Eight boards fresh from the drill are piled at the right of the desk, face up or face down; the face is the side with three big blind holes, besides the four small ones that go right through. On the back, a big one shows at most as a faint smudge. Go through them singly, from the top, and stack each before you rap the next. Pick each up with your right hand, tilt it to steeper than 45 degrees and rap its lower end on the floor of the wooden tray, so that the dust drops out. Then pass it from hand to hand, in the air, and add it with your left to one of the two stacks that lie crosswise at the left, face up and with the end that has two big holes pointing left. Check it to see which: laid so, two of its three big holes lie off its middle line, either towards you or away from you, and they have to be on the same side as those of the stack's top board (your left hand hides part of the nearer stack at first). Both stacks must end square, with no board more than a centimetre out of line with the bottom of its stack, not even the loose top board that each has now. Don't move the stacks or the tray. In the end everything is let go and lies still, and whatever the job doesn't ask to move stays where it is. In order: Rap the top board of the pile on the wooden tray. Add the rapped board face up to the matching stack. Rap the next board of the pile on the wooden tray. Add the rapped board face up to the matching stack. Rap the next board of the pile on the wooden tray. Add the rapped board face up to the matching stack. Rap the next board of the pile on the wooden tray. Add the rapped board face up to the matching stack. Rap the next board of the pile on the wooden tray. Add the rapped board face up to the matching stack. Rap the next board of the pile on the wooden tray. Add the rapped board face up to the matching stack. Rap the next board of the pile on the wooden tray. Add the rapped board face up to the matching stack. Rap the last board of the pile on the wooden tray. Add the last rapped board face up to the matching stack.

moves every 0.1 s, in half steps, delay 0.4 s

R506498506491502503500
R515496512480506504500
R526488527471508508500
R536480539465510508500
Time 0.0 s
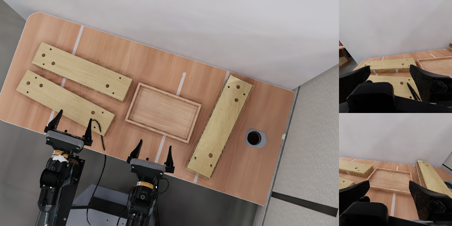C582 R487847269521535591598494480100 L419840293525525594595513471100

R552480548463514508500
R562482555460514507500
R547490539472510505500
R551496538475508506500
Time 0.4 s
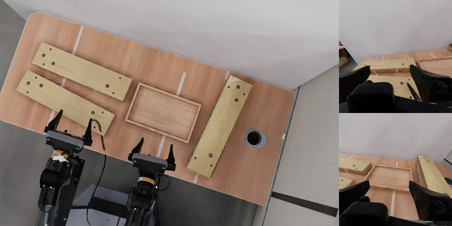C582 R489847271521548585597496478100 L419840293525525594595513471100

R559500537471510508500
R564498540471510508500
R568500541473510507500
R575506536471508508500
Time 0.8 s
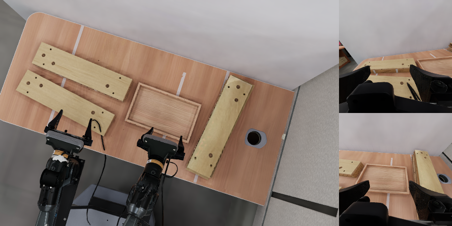C582 R497845279525564573596495472100 L419840293525525594595513471100

R581510534470508510500
R556504524478504505500
R557508519479504507500
R566512520478504509500
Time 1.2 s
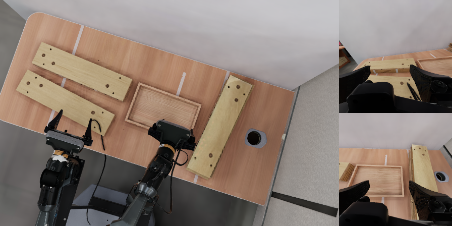C582 R508846286524578558594496466100 L419840293525525594595513471100

R582514524474506511500
R562510515481502506500
R561512513482502508500
R569516511478502509500
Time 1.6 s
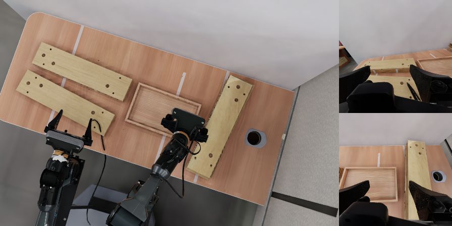C582 R517847291522585549593497464100 L419840293525525594595513471100

R581520515477504512500
R580522512478502511500
R570520506480502511500
R558516502484500508500
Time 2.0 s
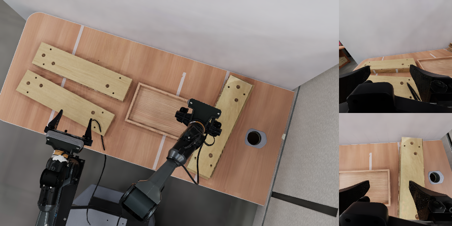C582 R528850294518590539592498461100 L419840293525525594595513471100

R548512499485500507500
R533508498489500504500
R528508495491500503500
R523506494492500503500
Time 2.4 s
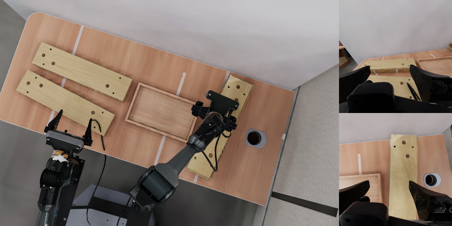C582 R540853298512595529591500459100 L419840293525525594595513471100

R525506494492500503500
R523504494492500503500
R523504494494500502500
R522504495494500502500
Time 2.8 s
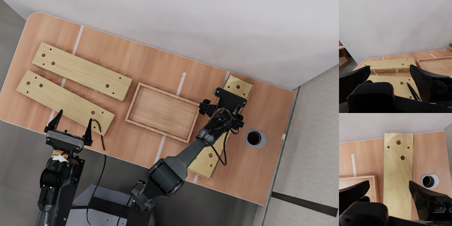C582 R545855298509597524591501459100 L419840293525525594595513471100

R521504493494500502500
R515502493
R510500492
R506498494
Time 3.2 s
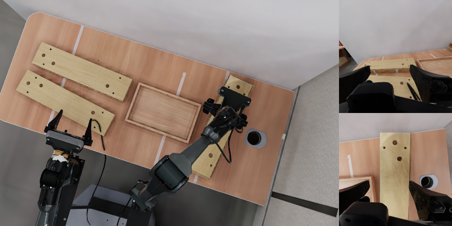C582 R548857299508597521591502458100 L419840293525525594595513471100

R506498494
R506498494
R506498494
R504498494
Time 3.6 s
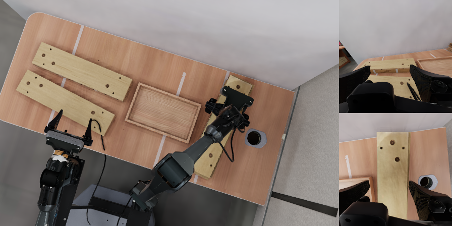C582 R549857299507598520591503458100 L419840293525525594595513471100

R503498497
hold
hold
hold
hold
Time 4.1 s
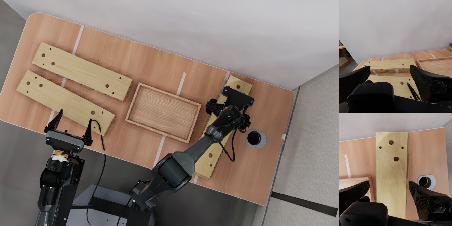C582 R550857298507598519591502458100 L419840293525525594595513471100

R501508502503500497500
R501514504504502494500
R501522504504502494500
R502522506505502496500
R500520506
R500520506
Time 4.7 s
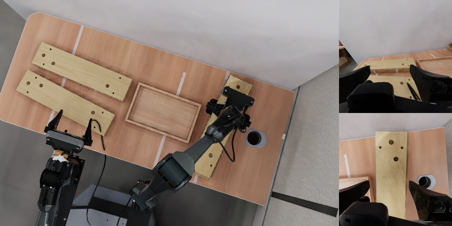C582 R550858298507598519591502458100 L419840293525525594595513471100

R499524504
R499526504
R497520505
R497512505
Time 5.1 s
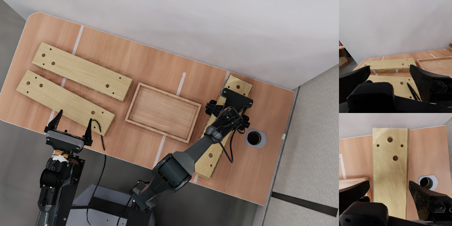C582 R550861298509598520591500458100 L419840293525525594595513471100

R497506505
R499504504
R497504505
R497502505
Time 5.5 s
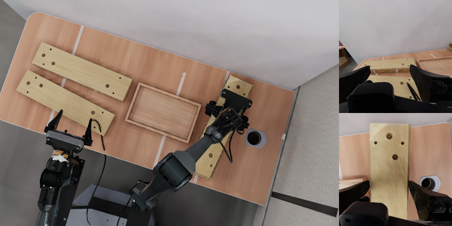C582 R550864298509598520591500458100 L419840293525525594595513471100

R497502503502500499460
R499500503500500500460
R499500503500500500460
R500500500500500500460
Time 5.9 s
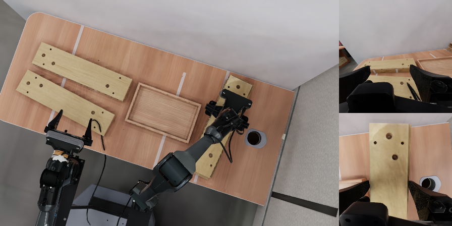C582 R551865298510597521591500458100 L419840293525525594595513471100

R500492500500500500460
R500482500
R500460500
R500438500
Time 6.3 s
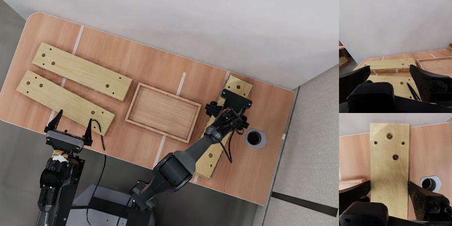C582 R550865298510597521591500458091 L419840293525525594595513471100

R501442502
R503454501
R502470499
R502476499
R502478499
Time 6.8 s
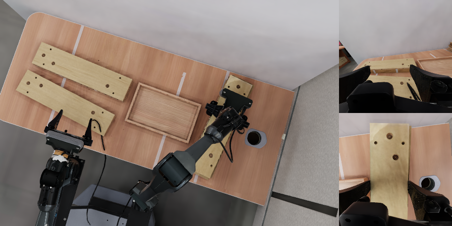C582 R550862298508598520591501458091 L419840293525525594595513471100

R502478499
R502480499
R502486499
R502494499
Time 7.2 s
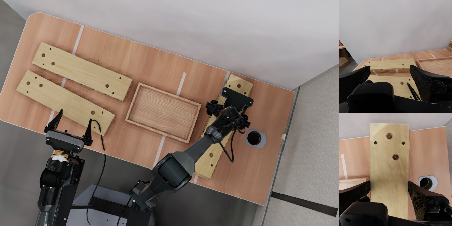C582 R550860298508598520591501458091 L419840293525525594595513471100

hold
hold
hold
R487484498505500496490 L503494501501504508500
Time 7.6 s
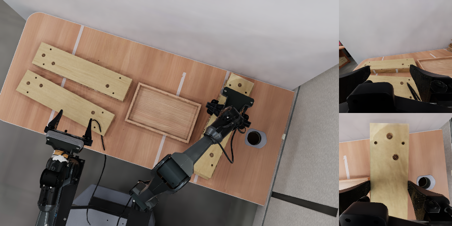C582 R550857298509597521591501458091 L419840293525525594595513471100

R472466497511498494490 L508490504501508516500
R455448498518498490490 L510486505501512527500
R447438505525496487490 L513480506502516533500
R455452511522498491490 L510480505505514528500
R454452519524498490490 L511484507505514528500
R451450523528498489490 L511484509506514530500
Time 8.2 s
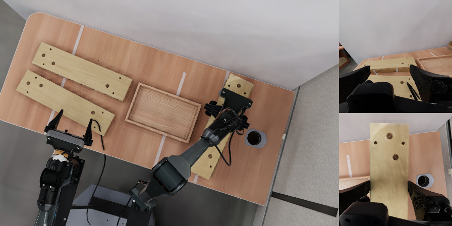C582 R548853297511597523591500458091 L419840293526527593594517469100

R451452525528498489490 L511484509506514530500
R449448530532496487490 L510480511506514530500
R448444534534496487490 L511480513506514532500
R451448535534496487490 L511480513506514530500
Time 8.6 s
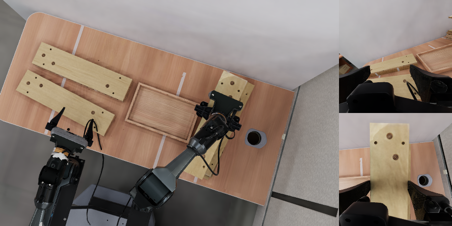C582 R540844297517593534591498459091 L420840294528531591587532462100

R450446540535498486490 L511480515506516532500
R449444542538496487490 L512480517505516534500
R454448538534498489490 L512482517506514530500
R452448541538496487490 L513482519506516532500
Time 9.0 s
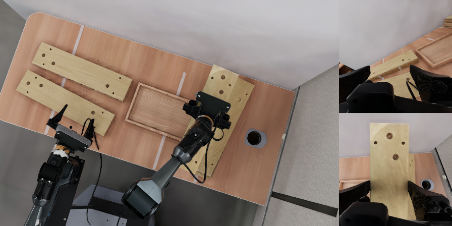C582 R532835300522585548592498462091 L422839295529536589577546456100

R449446544542496486490 L515482520505518534500
R459454537534496489490 L515482518505516528500
R458450539539494489490 L515482520506518532500
R453446543542492488490 L518482522506520536500
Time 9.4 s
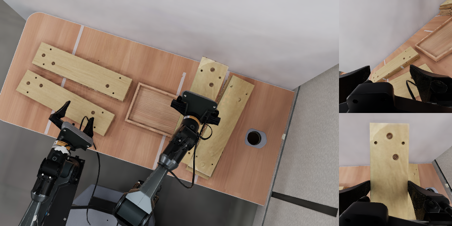C582 R523827306526574562593498464091 L423838297528541587564559451100

R465458535536494488490 L516484518505516528500
R464456537539496489490 L518484517506518530500
R458454539545494489490 L520486516504520532500
R452454541549492488490 L525486517504524537500
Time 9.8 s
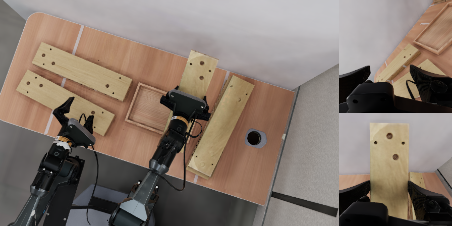C582 R515820311527560575594499467091 L424837299528545584548569447100

R452456539550492486490 L526488515503528541500
R460472532544494487490 L527490512504530543500
R468486525541496491490 L528492508504530543500
R483520518529498492490 L531492504503530541500
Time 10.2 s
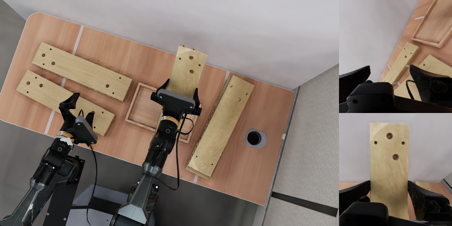C582 R508815317527543586596500470091 L427836302529549582529578444100

R494552513518500496490 L530492503503530541500
R499572509509500497490 L532494502505530540500
R500580506508500497490 L532494500506530542500
R500518506508500497490 L533496498506530542500
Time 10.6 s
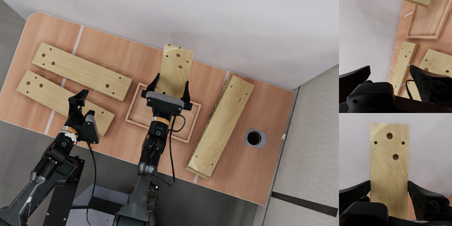C582 R501813321525523594597500474091 L431835304530554578501582443100

R499466503 L534494495507530542500
R498438501 L536496494507530542500
R499412503 L536498494507528542500
R494418506500498500490 L537500492510528543500
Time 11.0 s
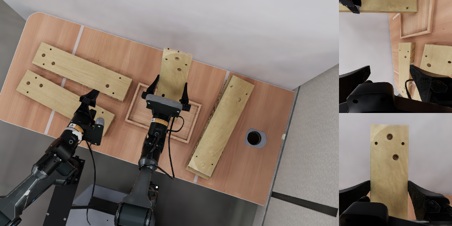C582 R501823322525518595597500474091 L436834303531559574473580447100

R487440506491494503490 L537500492510528543500
R477474508479490507490 L537500490512526542500
R471494508474488511490 L539500489511526541500
R465512508470488512490 L541502489512526542500
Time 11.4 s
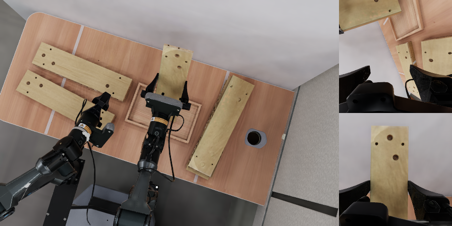C582 R500816322525520595597500475091 L441834302529564571447573456100

R458522507466488513490 L542504488514526542500
R453536509464492512490 L542504488514526544500
R451550512463492510490 L542506488516524543500
R451560510465494508490 L542504488516524543500
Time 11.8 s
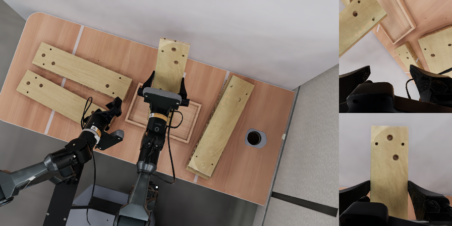C582 R496812322518533593598502480091 L448835300525567570426560470100

R448564509466496505490 L539504489516524543500
R444566504467498502490 L540504493518524542500
R446564501470500499490 L537504496518524541500
R463546502480500498490 L525500498514516529500
